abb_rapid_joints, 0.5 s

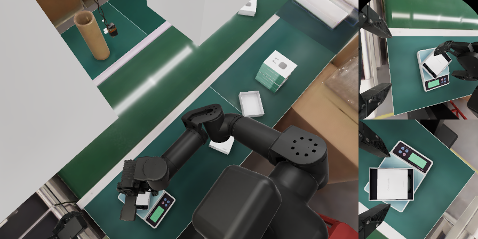R joints -58 -5 84 -100 28 52 89, 312 144 89, -12 12 -98, 77 64 -1, 108. L joints -109 90 -121 -117 18 14 -66, 341 334 160, -3 -37 -93, -100 9 0, 108. Camera 166 59 1075, 24 -25 -94, -72 -69 0
T_ROB_R: MoveAbsJ [-57.9,-5.1,84.3,-99.8,27.6,51.8,88.7], vmax, fine, tool0;
T_ROB_R: g_MoveTo 108.0;
T_ROB_L: MoveAbsJ [-108.7,89.7,-121.5,-117.1,18.5,14.0,-66.3], vmax, fine, tool0;
T_ROB_L: g_MoveTo 107.9;

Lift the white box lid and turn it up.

T_ROB_R: MoveAbsJ [-62.0,-26.0,82.2,-122.9,20.6,52.8,89.3], vmax, fine, tool0;
T_ROB_R: g_MoveTo 107.5;
T_ROB_L: g_MoveTo 108.0;
